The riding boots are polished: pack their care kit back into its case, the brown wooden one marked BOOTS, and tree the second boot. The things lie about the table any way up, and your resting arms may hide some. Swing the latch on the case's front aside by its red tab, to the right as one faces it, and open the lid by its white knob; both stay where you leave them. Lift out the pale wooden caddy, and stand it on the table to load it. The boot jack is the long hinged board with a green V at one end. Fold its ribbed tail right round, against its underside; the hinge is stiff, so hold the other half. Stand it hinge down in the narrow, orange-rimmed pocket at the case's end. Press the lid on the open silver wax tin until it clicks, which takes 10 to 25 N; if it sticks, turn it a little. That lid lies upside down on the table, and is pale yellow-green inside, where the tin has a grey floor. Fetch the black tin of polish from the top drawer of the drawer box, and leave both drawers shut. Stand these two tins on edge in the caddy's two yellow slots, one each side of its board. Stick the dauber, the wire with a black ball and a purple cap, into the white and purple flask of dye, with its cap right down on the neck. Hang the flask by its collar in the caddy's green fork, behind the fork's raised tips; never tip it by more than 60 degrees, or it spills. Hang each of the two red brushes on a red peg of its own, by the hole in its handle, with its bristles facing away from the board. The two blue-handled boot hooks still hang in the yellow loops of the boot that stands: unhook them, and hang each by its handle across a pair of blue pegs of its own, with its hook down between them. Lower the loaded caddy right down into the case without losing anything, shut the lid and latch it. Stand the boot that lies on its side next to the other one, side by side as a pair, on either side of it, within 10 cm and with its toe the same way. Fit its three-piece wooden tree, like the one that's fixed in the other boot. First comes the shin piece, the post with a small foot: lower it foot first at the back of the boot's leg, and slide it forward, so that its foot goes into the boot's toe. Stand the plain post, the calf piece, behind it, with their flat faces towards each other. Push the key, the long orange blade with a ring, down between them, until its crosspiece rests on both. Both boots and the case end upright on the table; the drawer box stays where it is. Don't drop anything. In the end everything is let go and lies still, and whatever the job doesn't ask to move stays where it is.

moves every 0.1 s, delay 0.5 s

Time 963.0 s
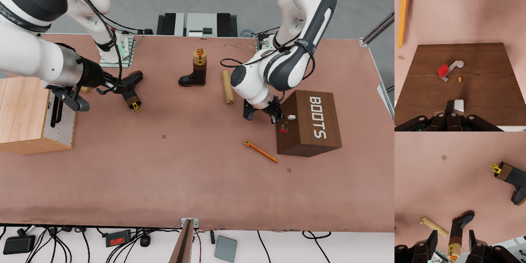C571 R435634338532589533421506561049e371572426 L596682328571569489514501599000e604574422

L516523473
L518517480
L520510486
L521506490
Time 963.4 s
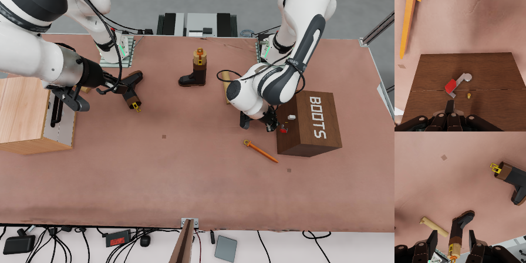C571 R435634338532589533421506561049e371572426 L595694322572569492512499599000e600581413

L521504492
L521504494
L517500496
L513496498
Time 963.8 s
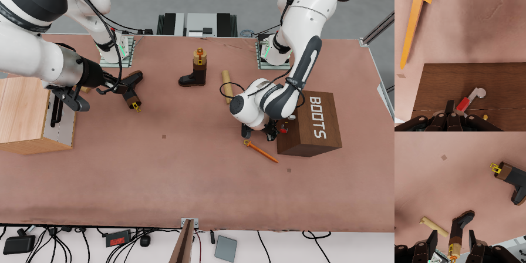C571 R435634338532589533421506561049e371572426 L598704316571570494510499599000e598587405

L510492499
L508490499
L508490505
L507490511
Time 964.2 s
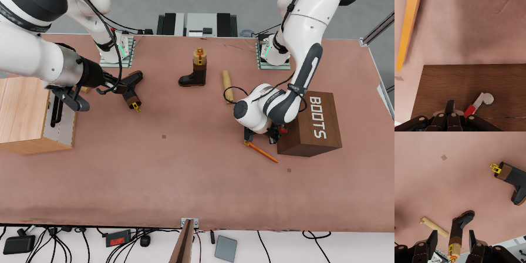C571 R435634338532589533421506561049e371572426 L602709314571570494510498599000e599588403

L505488516
L503486517
L502485517
L502485519
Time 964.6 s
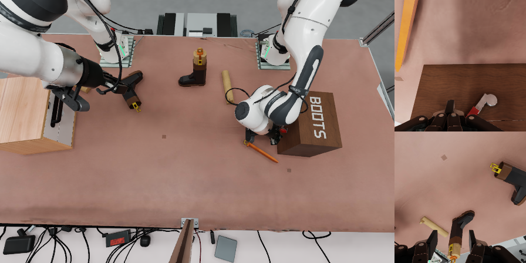C571 R435634338532589533421506561049e371572426 L604709313571570493511499599000e599589403

L502485520
L501486521
L501487521
L501488522
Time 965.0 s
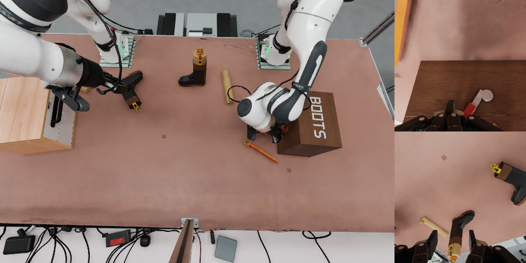C571 R435634338532589533421506561049e371572426 L605708315570571493511500599000e600587404

L501489521
L501490521
L500491516
L500492512
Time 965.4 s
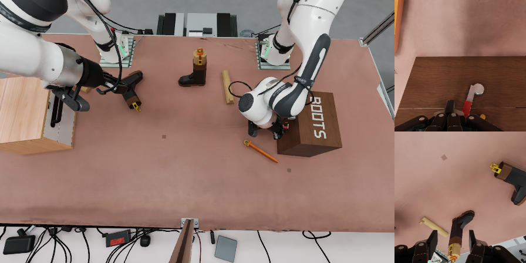C571 R435634338532589533421505561049e371572426 L606705319570571493511500599000e602583408

L500493511
L500494511
L494488509
L488482508
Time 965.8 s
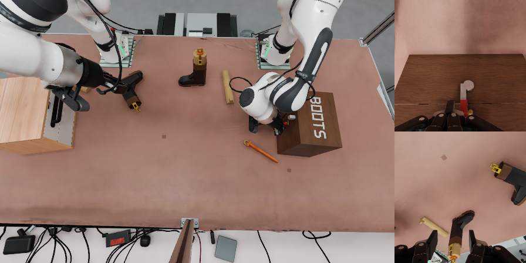C571 R435634338532589533421505561049e371572426 L606703322570571493511500599000e603581410

L481476507
L477472506
L476473504
L477475501
L483484502502497501500
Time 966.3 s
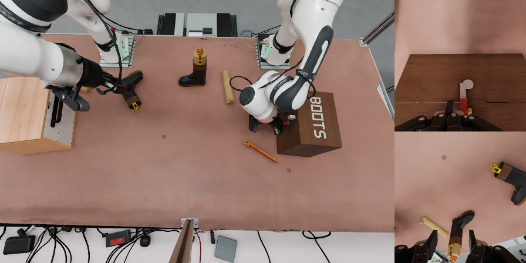C571 R435634338532589533421505561049e371572426 L606702323570571492512500599000e603580412

L488491503503497501500
L493496504504497501500
L494498505504496501500
L494498505504497501500
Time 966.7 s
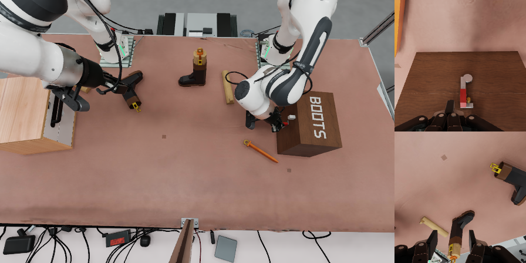C571 R435634338532589533421505561049e371572426 L602697323571570489513502599000e603578414

L494498504504497501500
L494499503503498501500
L495500501
L497502500
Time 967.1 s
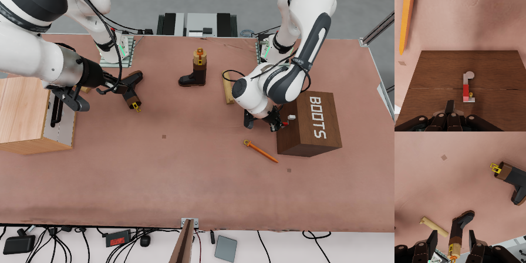C571 R435634338532589533421505561049e371572426 L599693322571569488514503599000e603578415

L499503499
L500503499
L501503499
L501502499
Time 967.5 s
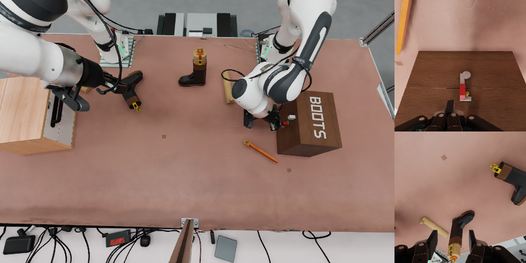C571 R435634338532589533421505561049e371572426 L598692324571570491511501599000e602578415

hold
hold
hold
hold
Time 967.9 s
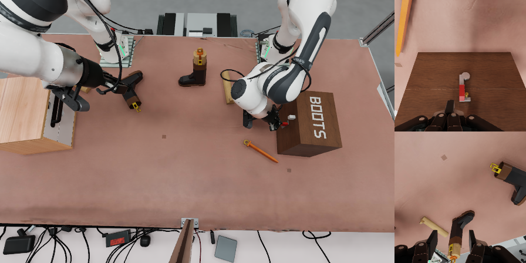C571 R435634338532589533421505561049e371572426 L597692324571570492511500599000e602578415

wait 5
R497510502499496501500
R493520504499491502500
R488533508498486503500
R485542509498483504500
R485545509497482504500
R485547509497481503500
R486547510497481503500
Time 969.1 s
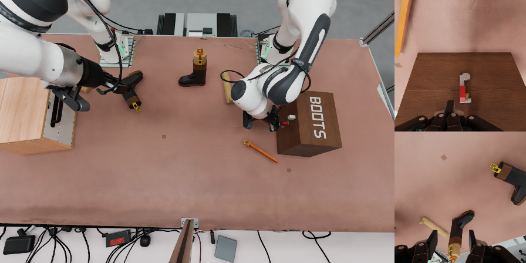C571 R435634338532589533421505561049e371572426 L597693324571570493510500599000e602579414

R485547511497480502500
R490535508497485501500
R489534509498484501539
R488534511498483501539
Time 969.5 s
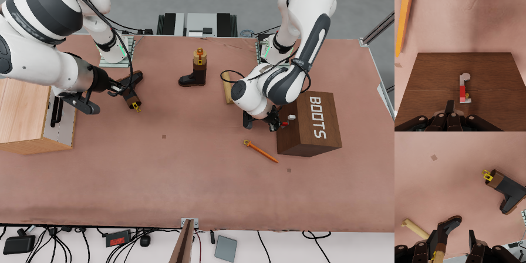C571 R431645342522590537413501549049e371572426 L597693324571570493510500599000e602579414

R486539514498481502538
R490531510498485501525
R490532512498484501512
R488532513498482500500
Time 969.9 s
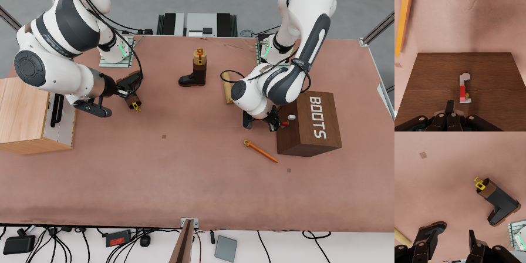C571 R426658346514591540406499535050e371572426 L597693324571570493510500599000e602579414

R486536516499480500500
R484539519499479500500
R483541521500479500500
R484540521500479500500
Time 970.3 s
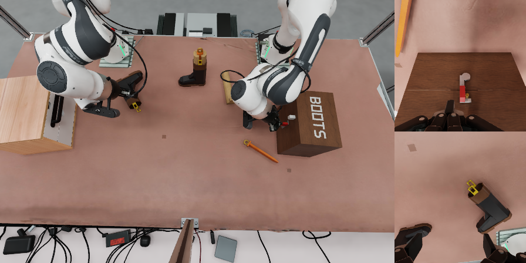C571 R423667350507590542403497523087e372572426 L597693324571570493510500599000e602579414

R484538521500478500500
R484538521501478499500
R485536521501478499500
R485536521501478498500
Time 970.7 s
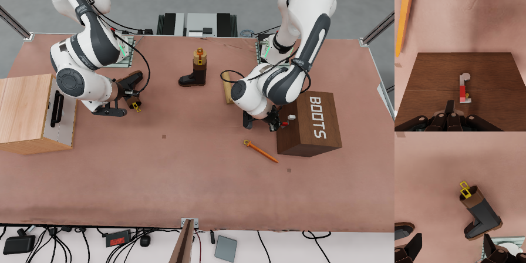C571 R418677355500590544400496507088e372572426 L597693324571570493510500599000e602579414

R485537522502478498500
R486536521502479498500
R488534519502480498500
R491530515502482497500
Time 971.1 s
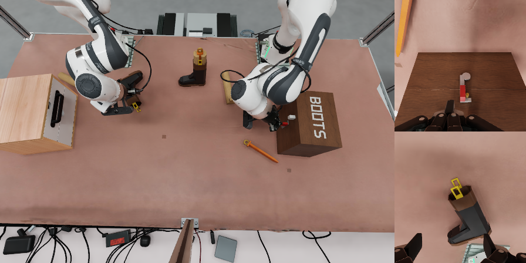C571 R413689362490589545401495489088e372572426 L597692324571570492510500599000e602579414

R495526511502485497500
R497523507502487497500
R499520504501489498500
R501518502501490498500
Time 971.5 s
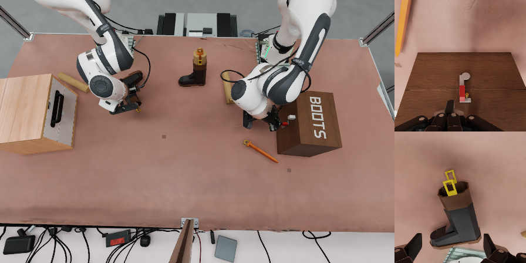C571 R407699370482587545405496470088e373572426 L597693324571570493510500599000e602579414

R503516501501491498500
R504515500501491497500
R504515499501492497500
R504515498501492497500
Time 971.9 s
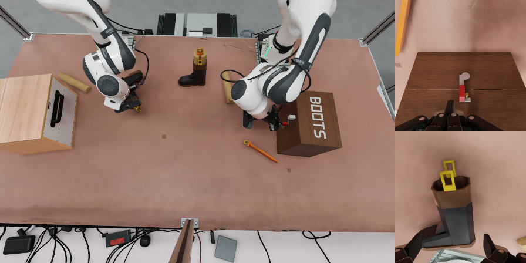C571 R402707377477586545409498458088e373572426 L597692324571570493510500599000e602579414

R504515498501493498500
R505512497501494498500
R506510496500495498500
R507508494500495498500
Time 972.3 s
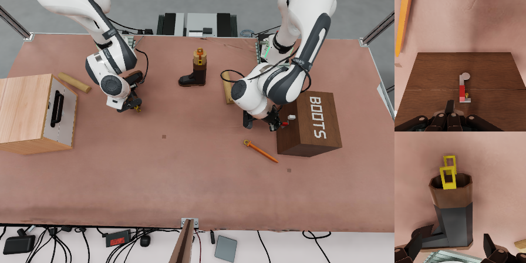C571 R401710379475586545412499453088e373572426 L597693324571570492511500599000e602579414

R507507494500495498500
R507507494500495498500
R508507494500495498500
R507506495500497498500
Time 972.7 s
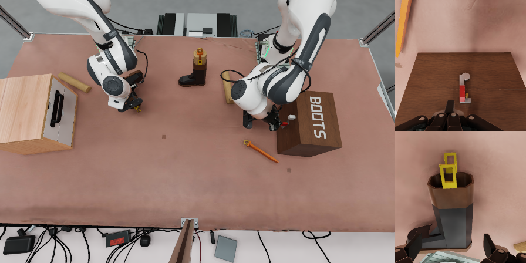C571 R400712380474585545413499451088e373572425 L597693324571570492511500599000e602579414

R505505495
R503502495
R501500495
R500499496
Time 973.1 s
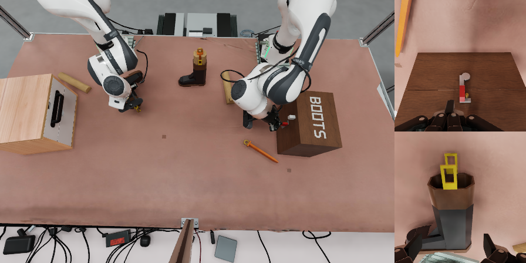C571 R400712380473586544414499449088e373572425 L597693324571570492511500599000e602579414

R499498498
R498498500
R499498501
R499499502
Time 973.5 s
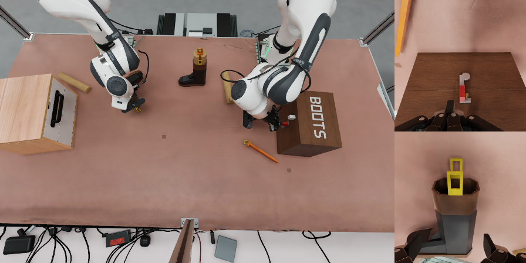C571 R402714379473586543415501447088e373573423 L597693324571570492511500599000e602579414

R499499502
R499499502
R499499502
R499499502
